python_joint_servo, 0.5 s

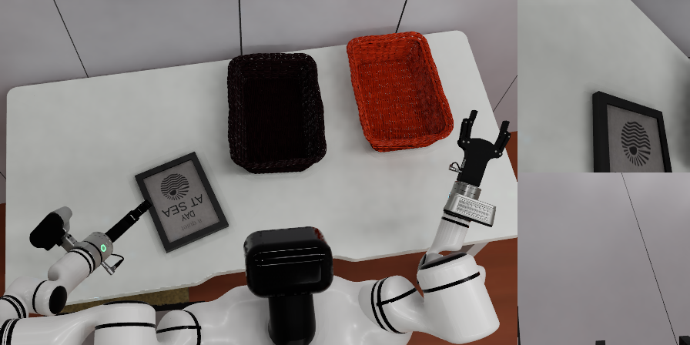R joints 19 119 -55 2 4 -93 18, 394 -488 233, 81 -43 41, -40 -90 -16, 62. L joints -3 -50 -29 -107 98 12 -44, 332 261 122, 65 -42 -64, 22 -70 68, 61. Camera -178 68 1402, 41 -6 -91, -13 -99 0
right.servo_j([0.334, 2.078, -0.953, 0.028, 0.067, -1.620, 0.309])
right.gripper.move(0.062)
left.servo_j([-0.044, -0.870, -0.500, -1.860, 1.710, 0.212, -0.768])
left.gripper.move(0.061)

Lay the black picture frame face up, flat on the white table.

left.servo_j([-0.047, -0.871, -0.500, -1.861, 1.710, 0.215, -0.772])
left.gripper.move(0.062)
